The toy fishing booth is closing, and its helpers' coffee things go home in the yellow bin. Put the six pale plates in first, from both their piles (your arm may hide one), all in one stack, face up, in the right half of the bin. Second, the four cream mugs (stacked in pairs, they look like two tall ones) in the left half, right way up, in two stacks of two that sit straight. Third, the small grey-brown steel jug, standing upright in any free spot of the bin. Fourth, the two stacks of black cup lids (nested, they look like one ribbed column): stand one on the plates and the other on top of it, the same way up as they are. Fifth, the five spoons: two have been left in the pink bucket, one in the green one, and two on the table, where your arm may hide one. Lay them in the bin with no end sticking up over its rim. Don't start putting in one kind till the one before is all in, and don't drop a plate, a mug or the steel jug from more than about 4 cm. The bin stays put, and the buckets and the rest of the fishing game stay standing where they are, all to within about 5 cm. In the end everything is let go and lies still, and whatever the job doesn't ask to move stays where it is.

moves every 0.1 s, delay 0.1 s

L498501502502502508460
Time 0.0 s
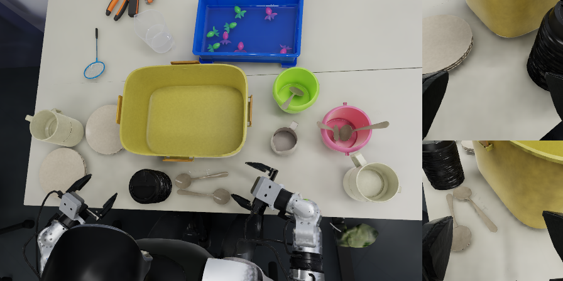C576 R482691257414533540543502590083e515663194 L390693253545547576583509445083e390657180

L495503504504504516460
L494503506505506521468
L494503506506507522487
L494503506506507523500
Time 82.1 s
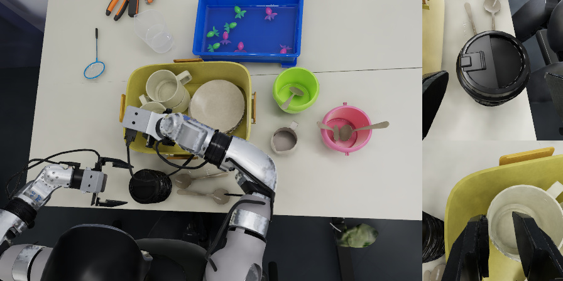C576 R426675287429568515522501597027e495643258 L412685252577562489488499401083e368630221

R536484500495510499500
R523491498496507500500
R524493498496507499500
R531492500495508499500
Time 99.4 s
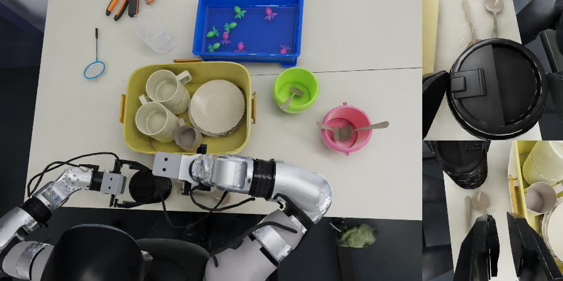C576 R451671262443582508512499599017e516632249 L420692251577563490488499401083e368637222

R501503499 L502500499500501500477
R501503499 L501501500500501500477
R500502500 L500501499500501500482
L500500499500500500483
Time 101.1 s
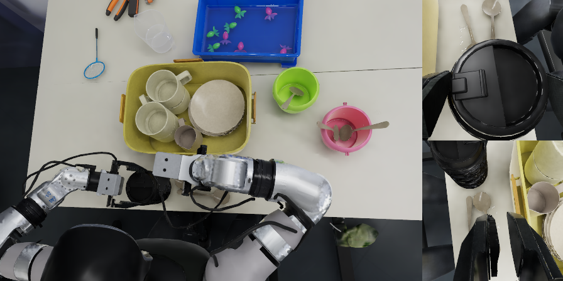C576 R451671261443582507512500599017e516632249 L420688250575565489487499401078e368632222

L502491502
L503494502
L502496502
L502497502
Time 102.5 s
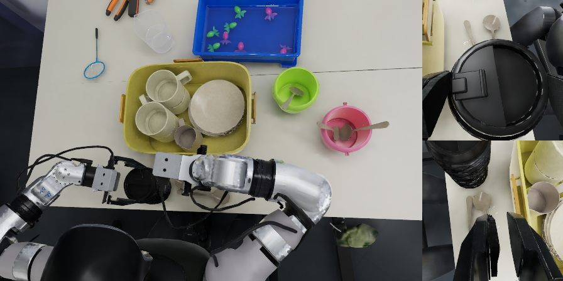C576 R451671261443582507512500599017e516632249 L423680252578561485484497401078e368630223

L509467508492502497490
L511463511491502497490
L509473507492502497490
L508478515495498499490
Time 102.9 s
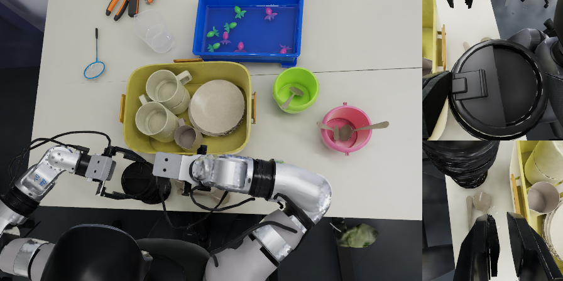C576 R451671261443582507512500599017e516632249 L427668255579556477479489403078e369630227

L509479524497495500490
L511476532498494500490
L506486522497495500490
L505496526500491502490
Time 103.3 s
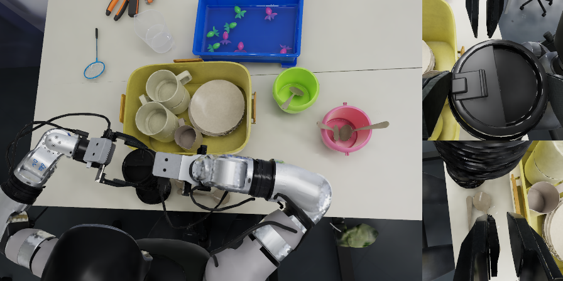C576 R451671261443582507512500599017e516632249 L431659263581554477481487403078e371632233

L507503533503488503490
L510504542506486504490
L505505531504489503490
L509504529503489502490
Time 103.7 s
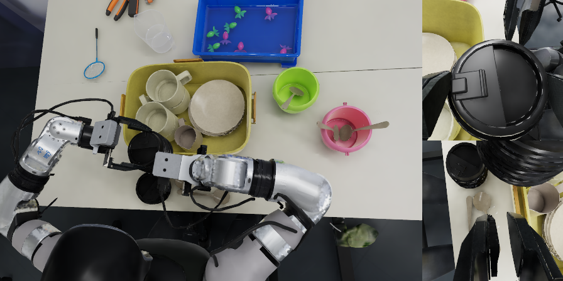C576 R451671261443582507512500599017e516632249 L435659273582556488493489401078e374634239

L515503532502487501490
L520502538503485501490
L514502530502488502490
L516502528501488501490
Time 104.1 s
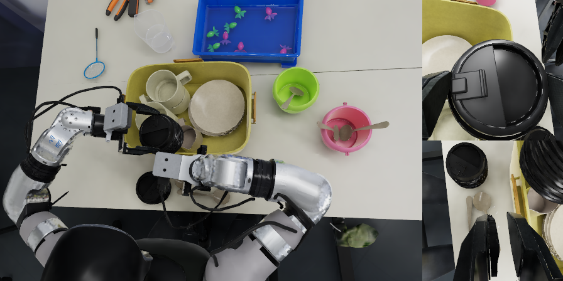C576 R451671261443582507512500599017e516632249 L441660283583556500506491401078e379636245

L522501529500487500490
L528500531500486499490
L519499524500489499490e520508515
L519506523500488500490e520511512
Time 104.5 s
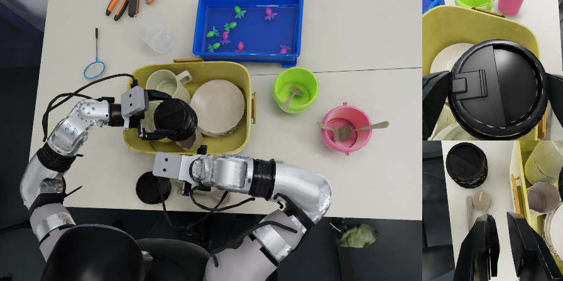C576 R451671261443582507512500599017e516632249 L449662292582556511520490403078e386639251

L521510526502486501490
L525514528502485502490
L517509522502488502490
L515514520503489504490
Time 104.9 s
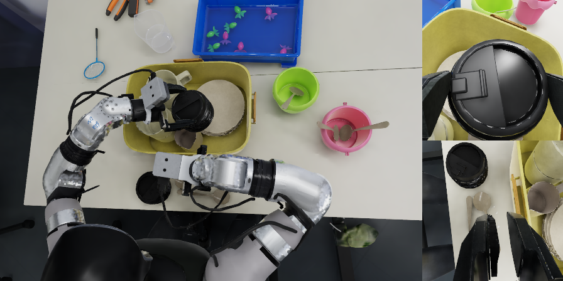C576 R451671261443582507512500599017e516632249 L458667299580556522534488407078e394644255

L515521520504488506490
L520527520504487506490
L512522517503489506490
L510523517503490506490
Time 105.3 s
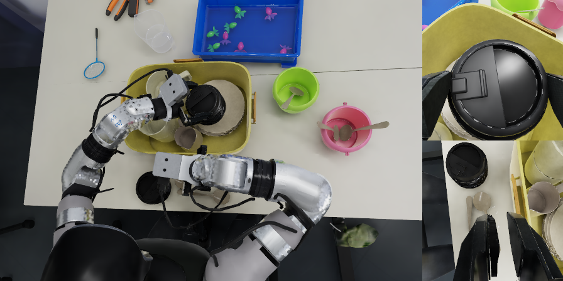C576 R451671261443582507512500599017e516632249 L464675304573559533547491412078e402648257

L512527518504489507490
L513524515504491506490
L505518511504494505490
L500514507504498503490
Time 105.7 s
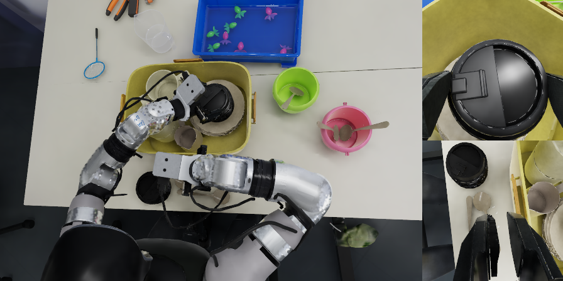C576 R451671261443582507512500599017e516632249 L468685309565563542557495418078e409651257

L502513503503500502490
L503512502503501501490
L504510501503502501490
L504509502503502501490
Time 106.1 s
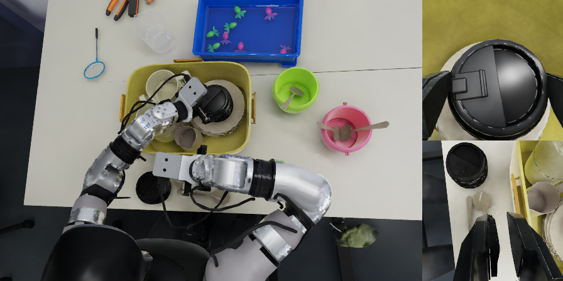C576 R451671261443582507512500599017e516632249 L467691310563564544560496420078e410653256

L505504501503502501490
L504500501503502501490
L503497501502502501490
L503497500
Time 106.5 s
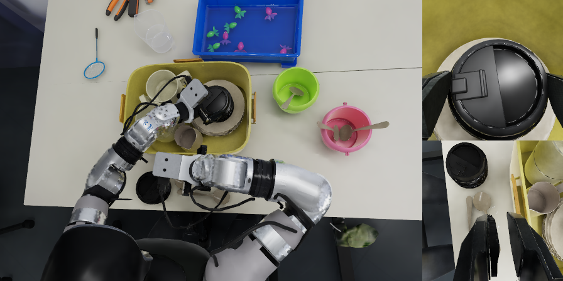C576 R451671261443582507512500599017e516632249 L467693310563563544560497420078e411654255

L503497500502501501514
L504497500502501501507
L503497500502501501505
L502498501
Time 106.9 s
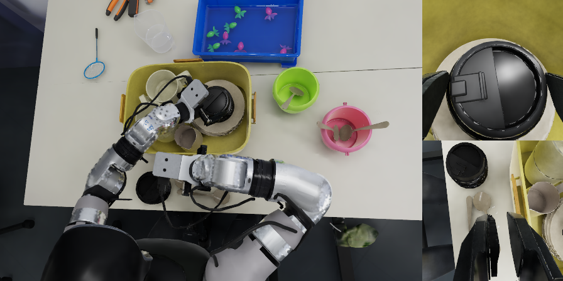C576 R451671261443582507512500599017e516632249 L468693310564563544559497419083e411654255

L502498500
hold
hold
hold
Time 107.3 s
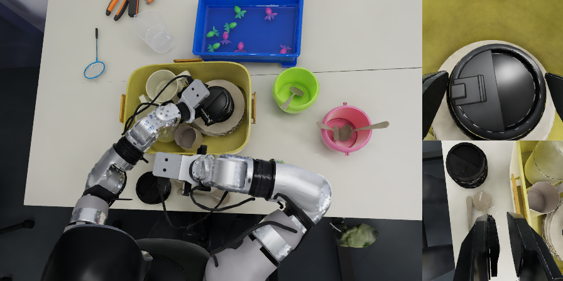C576 R451671261443582507512500599017e516632249 L468693310563563545559498419083e411654255

R492505488500496502540 L500494500
R483509477500491505540 L500488500
R482508476500491505540 L500487500
R480511480501493505532 L500486500
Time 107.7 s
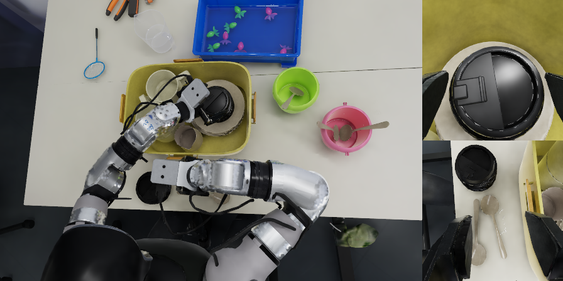C576 R447673256440580503506501600057e515635249 L468691310563564545558500419083e411653256

R477517481501494506519 L500486500
R473521478500493507506 L500484501
R483514487502496504500 L500489501
R483517495502500503500 L499494501
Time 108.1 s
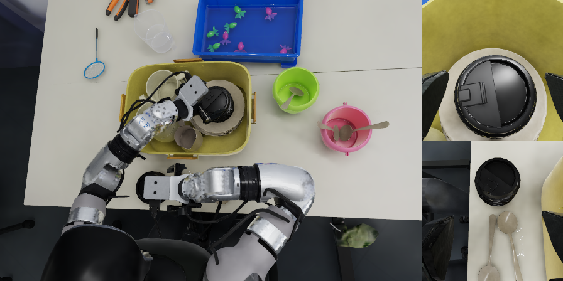C576 R439679249435576497498502600082e510644251 L468686310563564545558500419083e410652257

R480524499501504503500 L499497500
R476528499500505504500 L499498501
R483522502502504503500 L500498501
R487518504502504502500
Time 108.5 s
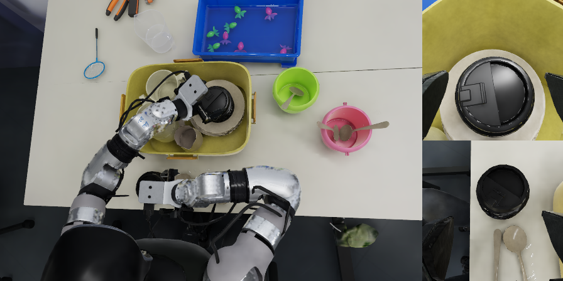C576 R432687247432573500501502600082e505652250 L468686310563564545558500419083e410651257

R488515504502504502500
R489514504501504502500
R491511503501504502500
R492509502500503502500
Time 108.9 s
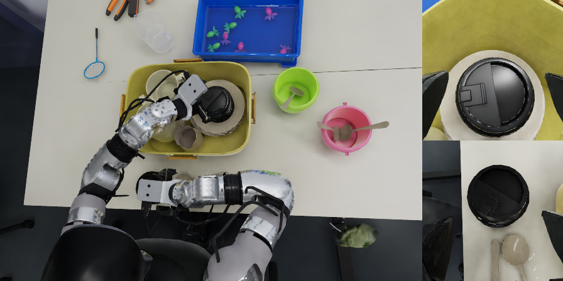C576 R428693249431572504507501600082e502656249 L468685310563563545558499419083e410651257

R493507501
R493505501500501502500
R494505500500501501500
R494505499500501502500
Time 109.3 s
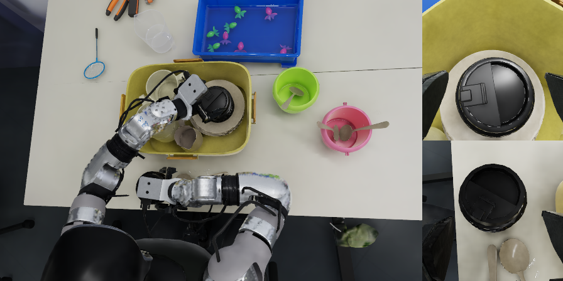C576 R427696251431572507511501599082e501658248 L468685310563563545559499419083e410651257

R494504499500501502500
R495502498
R497499497
R498498497
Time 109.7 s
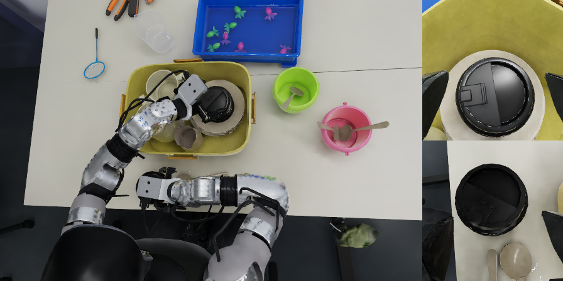C576 R426698251431572509513501599082e500660247 L468685310563563545559499419083e410651257

R498498497
R497498497
R498498497
R499498497
R498498497
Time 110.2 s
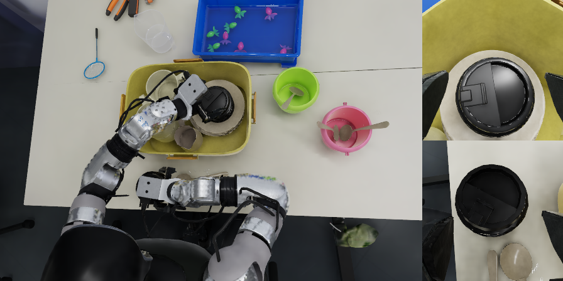C576 R425698251430571509513501599082e500660247 L468685310563563545559499419083e410651257

hold
hold
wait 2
R496506500500499500500 L488493493501505500500
R492513500500498500500 L476487487502510499500
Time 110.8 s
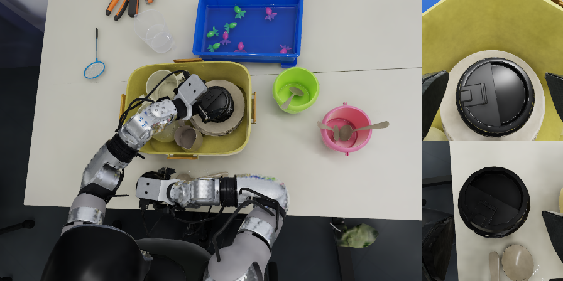C576 R425698250430571508512501599082e500660247 L467685310563563545558499419083e409651257

R491514502501498500500 L478486484502511499500
R494513503 L482487480501513499500
R496511502 L479486478501514499500
R497511502 L471485478502515500500
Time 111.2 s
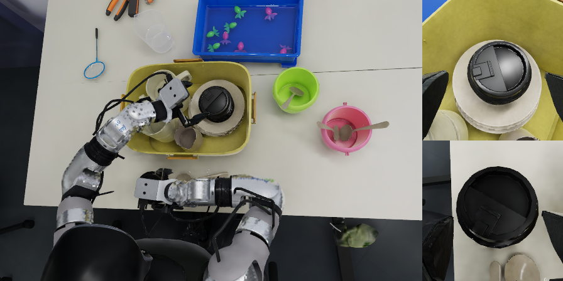C576 R422702250429571507510501600082e498662247 L458680306568562539548501413083e398649255

R498508502 L483490482501511499500
R495504502 L483492482500511499500
R492502502 L477493480500511500500
R490501502 L467491480501511501500
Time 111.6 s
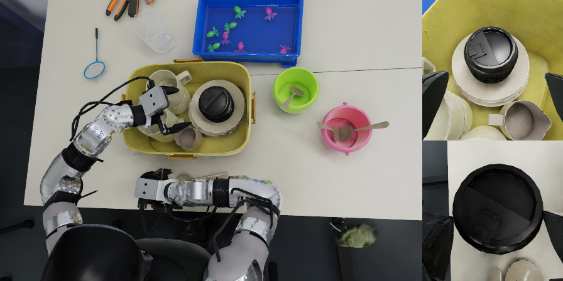C576 R421704250429570506510501600082e496663246 L449676300573561530536502407083e389646251

R494502504 L479492484501509500500
R495501504 L479493485500508501500
R494501504 L472495483500508502500
R493500503 L464496481500509503500
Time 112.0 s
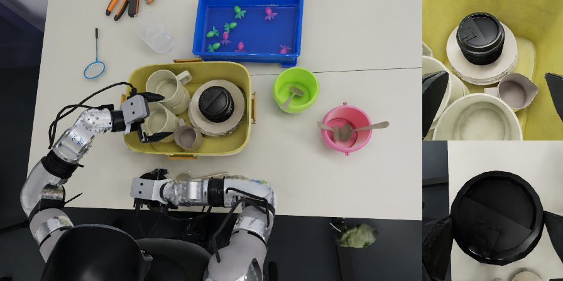C576 R418705250429570506510501599082e493663247 L439673294575562521525503403083e381642246

R495500504 L476496486500507502500
R499500504 L477497486500506502500
R500500504 L471499484499506503500
R500499503 L463500481499506504500
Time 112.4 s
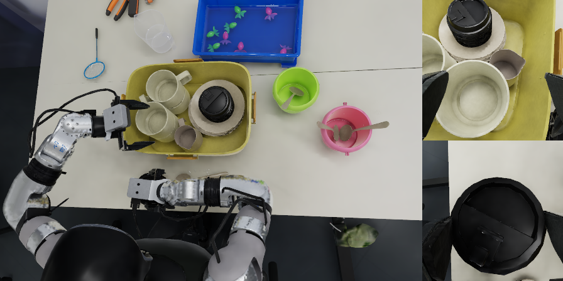C576 R416705250429570506510501600082e492663247 L429672288575565514517503401083e376638240

R500499503 L474499487500505503500
R500499503 L473501487499504503500
R500499503 L469502485499505504500e493496485
R500499502 L461503482498504506500
